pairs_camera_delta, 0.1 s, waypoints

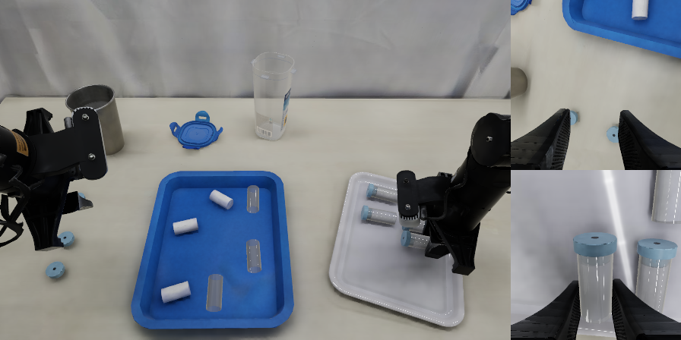R 278 116 545, -2 68 73, 22 -71 67, 22. L -234 25 461, 6 26 96, 23 94 -26, 36. Camera 506, 1 -68 -73

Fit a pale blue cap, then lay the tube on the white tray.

R: position x=+0 y=+10 z=+4 rotation rx=-1.2 ry=-0.1 rz=+0.0 grip=-22 | L: position x=-17 y=+7 z=-9 rotation rx=-3.5 ry=-2.1 rz=+3.0 grip=-1
